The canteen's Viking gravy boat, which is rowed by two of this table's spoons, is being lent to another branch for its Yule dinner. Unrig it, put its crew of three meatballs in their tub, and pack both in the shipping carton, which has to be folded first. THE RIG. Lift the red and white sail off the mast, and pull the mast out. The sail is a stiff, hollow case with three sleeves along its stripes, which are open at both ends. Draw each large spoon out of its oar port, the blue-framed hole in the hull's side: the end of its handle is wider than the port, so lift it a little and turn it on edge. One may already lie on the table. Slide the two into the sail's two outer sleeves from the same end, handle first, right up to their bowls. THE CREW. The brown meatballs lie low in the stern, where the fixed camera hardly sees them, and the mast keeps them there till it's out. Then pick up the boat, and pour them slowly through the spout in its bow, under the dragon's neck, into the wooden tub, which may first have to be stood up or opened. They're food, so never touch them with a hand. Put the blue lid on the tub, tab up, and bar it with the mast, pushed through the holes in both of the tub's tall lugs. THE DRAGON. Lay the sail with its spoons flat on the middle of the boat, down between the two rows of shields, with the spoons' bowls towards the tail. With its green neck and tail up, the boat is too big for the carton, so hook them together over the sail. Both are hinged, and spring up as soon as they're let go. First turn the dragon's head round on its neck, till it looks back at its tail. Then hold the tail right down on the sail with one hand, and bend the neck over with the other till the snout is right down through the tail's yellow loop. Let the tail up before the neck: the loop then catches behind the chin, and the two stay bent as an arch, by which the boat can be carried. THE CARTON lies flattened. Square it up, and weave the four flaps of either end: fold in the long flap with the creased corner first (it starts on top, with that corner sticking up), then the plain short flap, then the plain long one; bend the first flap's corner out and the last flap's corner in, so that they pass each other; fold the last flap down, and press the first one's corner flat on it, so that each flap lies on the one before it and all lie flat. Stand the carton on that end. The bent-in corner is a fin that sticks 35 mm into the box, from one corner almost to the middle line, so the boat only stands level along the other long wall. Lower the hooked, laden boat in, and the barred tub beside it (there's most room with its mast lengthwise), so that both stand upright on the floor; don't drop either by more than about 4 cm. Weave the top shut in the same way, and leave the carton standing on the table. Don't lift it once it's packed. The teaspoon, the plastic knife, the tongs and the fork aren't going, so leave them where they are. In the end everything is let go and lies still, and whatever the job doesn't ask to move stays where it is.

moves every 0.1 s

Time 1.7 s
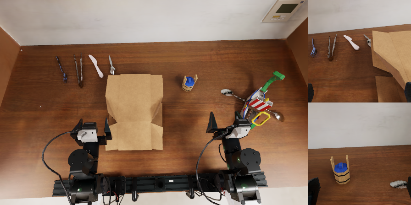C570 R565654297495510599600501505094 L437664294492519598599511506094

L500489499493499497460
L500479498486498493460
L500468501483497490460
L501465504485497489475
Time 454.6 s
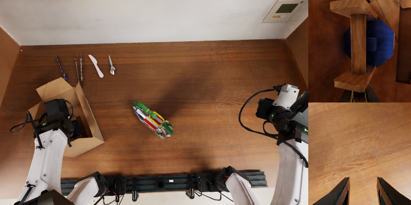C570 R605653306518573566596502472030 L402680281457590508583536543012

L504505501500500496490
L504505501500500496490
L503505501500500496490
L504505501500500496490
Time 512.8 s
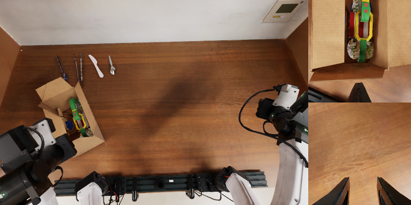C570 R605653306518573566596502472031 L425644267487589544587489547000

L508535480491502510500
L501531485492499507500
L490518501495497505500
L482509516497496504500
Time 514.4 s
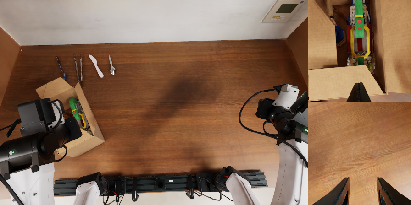C570 R605653306518573566596502472031 L425646282481591536591502541000

L520496525492494516500
L508498517495491514500
L506496518497490515500
L511492520498492516500
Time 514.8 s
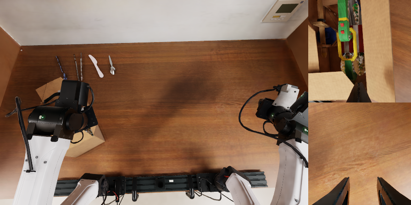C570 R605653306518573566596502472031 L433647289471592526590517540000

L519494528497494518500
L511496521498494515500
L507501519499494514500
L507503516499495512500
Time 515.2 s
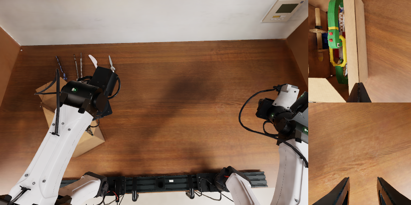C570 R605653306518573566596502472031 L440648297460589519586530541000

L509506516497496512500
L507507514497497511500
L503502510500497509500
L496502504501498507500
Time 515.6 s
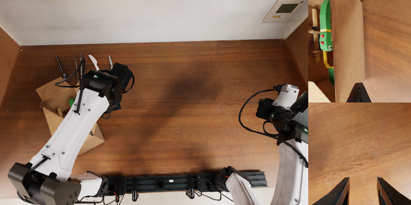C570 R605653306518573566596502472031 L444651300453587513583538541000

L492501500501498505500
L490503498500499505500
L490505496499500505500
L488508494498499505500
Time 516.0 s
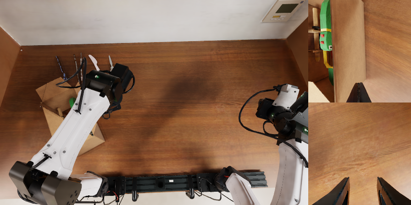C570 R605653306518573566596502472031 L443652300453587512582539542000

L487508494498499505500
L487507494499500505500
L489504495499500504500
L491501495499501504500
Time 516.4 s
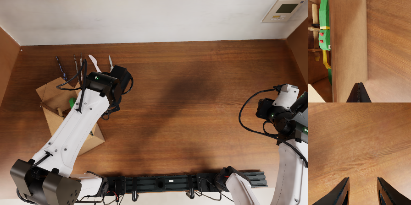C570 R605653306518573566596502472031 L442655299452587510581540543000

L492498496500501504500
L493498496500501504500
L493498496500501504500
L493498496500501504500
L493498496500501504500
L493498496500501504500
L494498497500501504500
L495498498501501503500
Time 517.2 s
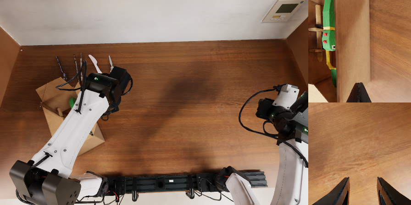C570 R605653306518573566596502472031 L440655299450586510580542542000

L497499499
L498499499
hold
hold
L489496494
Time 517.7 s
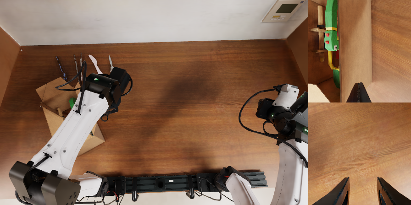C570 R605653306518573566596502472031 L440655298449585511580543542000

L480492489
L472491485
L470493484
L469502484
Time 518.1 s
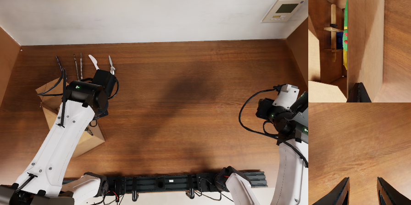C570 R605653306518573566596502472031 L431652294450586512580540545000

L470507484497503501500
L474516485496503501500
L477522486496503501500
L484526489496503501500
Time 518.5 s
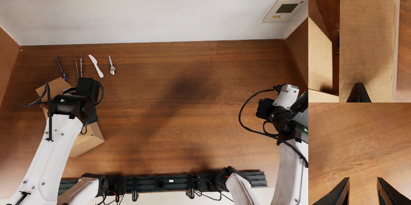C570 R605653306518573566596502472031 L422657290449585513579540545000

L490528491496503500500
L496511493496503500500
L498495494495502500500
L498469498496503499500
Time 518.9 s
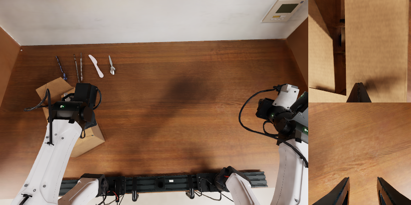C570 R605653306518573566596502472031 L420659287449585511580543542000

L496447505499504499500
L490454518501512498500
L485474522498519498500
L482493521493526497500
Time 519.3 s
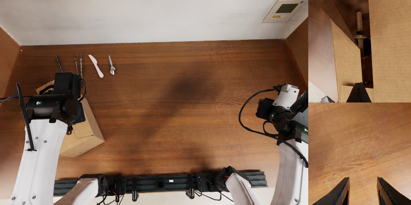C570 R605653306518573566596502472031 L415646290450585516583543535000

L483497523492530497500
L484499523491532497500
L485500524491534496500
L485500526492534496500
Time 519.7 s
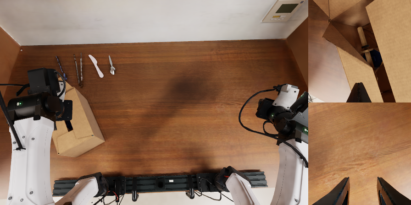C570 R605653306518573566596502472031 L407645296456587522590543511000

L485499527493534496500
L486499527494535496500
L486499528494535496500
L486499528495535496500
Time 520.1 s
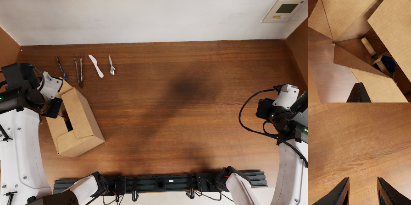C570 R605653306518573566596502472031 L399645302465590527589541482000

L485498530496534496500
L485498530497534495500
L485498530497534495500
L487499527497532495500
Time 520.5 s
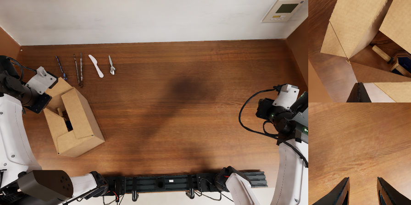C570 R605653306518573566596502472031 L392645309475592530581537455000

L490499524498529496500
L493499522499525496500
L498499517501518496500
L498500515501515496500
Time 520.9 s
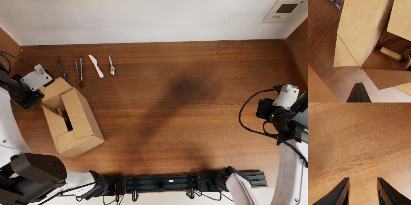C570 R605653306518573566596502472031 L388645313483594531571534438000

L498500514501513496500
L497500515501512496500
L497501514501512496500
L497501513501511496500
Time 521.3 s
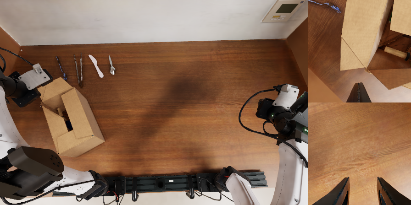C570 R605653306518573566596502472031 L386644315486594531564532431000

L497501513501511496500
L498501512501509496500
L500501511501507496500
L502502509502505496500
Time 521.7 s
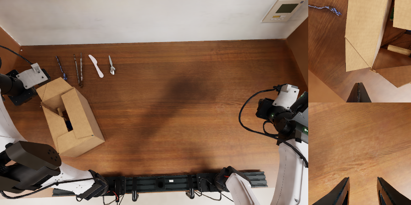C570 R605653306518573566596502472031 L385644316489595531560531426000

L503502508502503496500
L503502508502502496500
L503502508502502496500
L503502508502502496500
L503502508502502496500
L503502508502502496500
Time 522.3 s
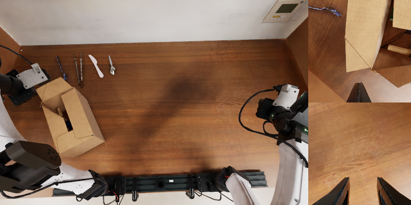C570 R605653306518573566596502472031 L385644317489594531559531425000

L503502508502502496500
L503502506502501496500
L502501505502501497500
L502501505501501497500
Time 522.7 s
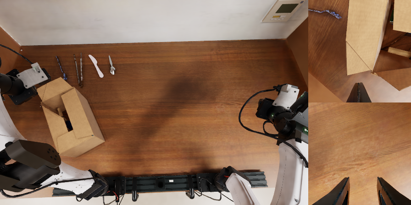C570 R605653306518573566596502472031 L385644317491594532559531425000

L501501504
L501501505
L501502505
L502502504
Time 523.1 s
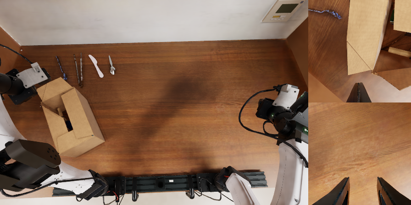C570 R605653306518573566596502472031 L385644317491594532559531425000

L502502504
L502502504
L502502504
L502501504
L500503506501500498540
L498504507501500498540
L496506508501499498526
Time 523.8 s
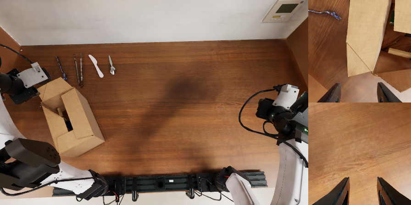C570 R605653306518573566596502472031 L385645318492595531559530425039

L495506509501499499505
L494505509
L493504509502498499500
L493511509
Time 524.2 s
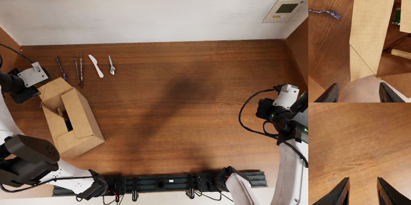C570 R605653306518573566596502472031 L383647320492595531559530425043

L493519508
L499529503
L504534497498498497500
L505524495499499497500
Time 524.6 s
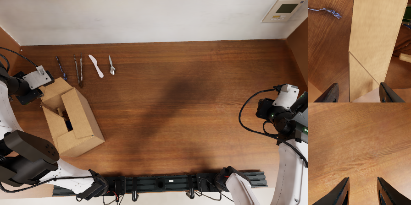C570 R605653306518573566596502472031 L382656321492595531559530425043

L507509491501497498500
L509498489503497500500
L510493488504496500500
L507491492504497500500
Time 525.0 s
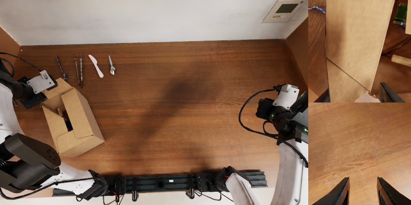C570 R605653306518573566596502472031 L384658318491594532560530426043

L508489491505492500500
L510487489508488501500
L509487490507489501500
L508491492503492500500
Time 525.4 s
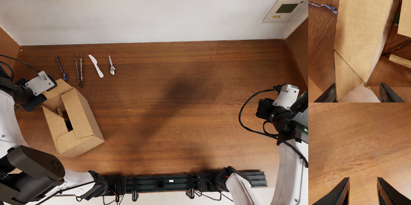C570 R605653306518573566596502472031 L385654316487592537565536433043

L505498496501495499500
L504502497500497499500
L504501498
L504501498
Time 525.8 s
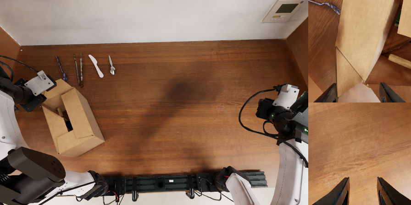C570 R605653306518573566596502472031 L385654315486592537567536435043

L504501498
L504501498
L504501498
L504501498
L504501498
L504501498
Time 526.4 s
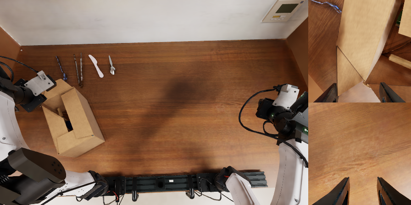C570 R605653306518573566596502472031 L385653315485591538567537436043

L504501498
L503501498
L502501499
L502501499
L502501500
L502501500
L502501500
L502501500
L502501500
L502501500
L502501500
hold
L501500500500501499492
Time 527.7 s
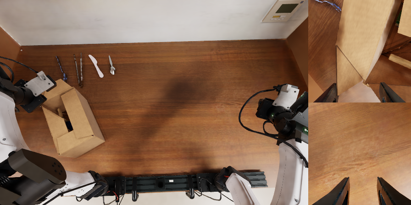C570 R605653306518573566596502472031 L385653315485592537568537437041

L501501500500501499492
L501500501500501499484
L501500502500501500484
L501499502501501500484
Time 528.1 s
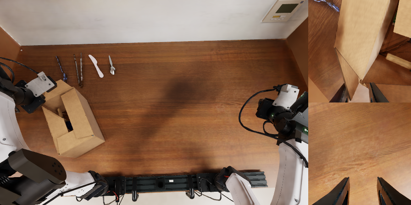C570 R605653306518573566596502472031 L386654314486592536568536436020

L500499502501501500486
L500499502501501500488
L499498503501501500491
L500498503501501500493
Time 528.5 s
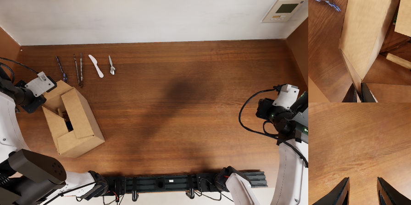C570 R605653306518573566596502472031 L386654314485592536569536437006

L500499503501501500494
L500499503501502500495
L500499503500502500495
L500499503
L500499503
L500499503
L499499503
L500499503
L500499503
L500499503
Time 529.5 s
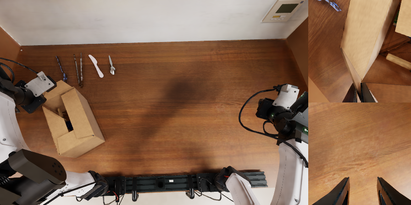C570 R605653306518573566596502472031 L386654314485592536570536438005

L500499503
L500499503
L500499503
L500499503
L499499503
L499499503
L499499503
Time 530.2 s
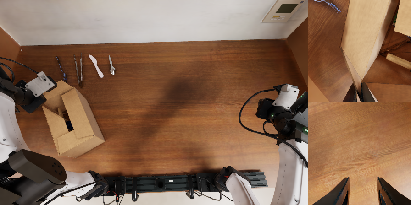C570 R605653306518573566596502472031 L386654314486592536569536437005

L499500502
L499500504503493501495
L499500504505485502495
L499501504506478503495
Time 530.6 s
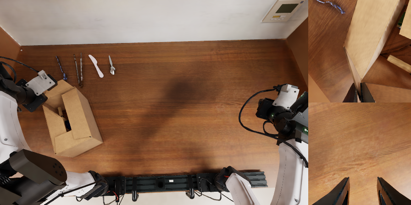C570 R605653306518573566596502472031 L386654316483590539571539441005

L499501500505474504495
L499501499505471505496
L498501499505470506496
L497501498505470506496
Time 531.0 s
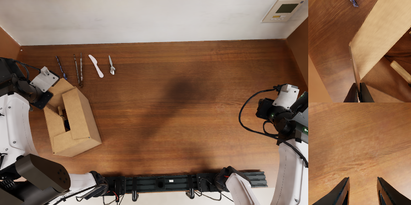C570 R605653306518573566596502472031 L386654317468587537579546460004

L497501498505470507496
L496502498505470509497
L496502498505470510497
L495502498504470512497
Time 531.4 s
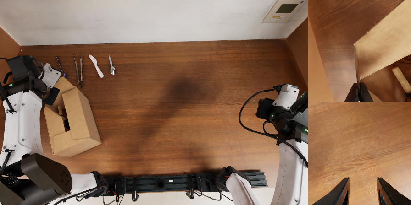C570 R605653306518573566596502472031 L387654319453582531582554481003

L494503498504470513497
L492505499503470515498
L491505499503470516498
L492504500503472518498
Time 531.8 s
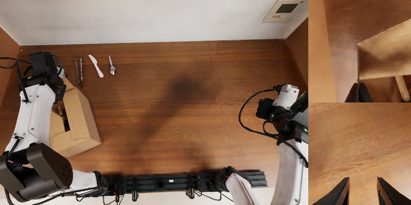C570 R605653306518573566596502472031 L387656320435574518575566500002

L492502501504473519498
L493501501505474520498
L492501502506474520498
L492500501507479515498
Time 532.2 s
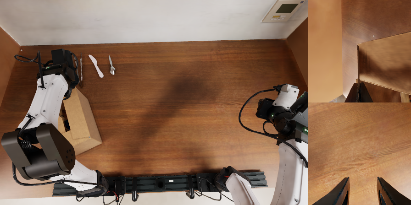C570 R605653306518573566596502472031 L387657320421562502562578510002

L492498500508485510498
L494496498514495505498
L496495497517503501498
L498496495513504500498
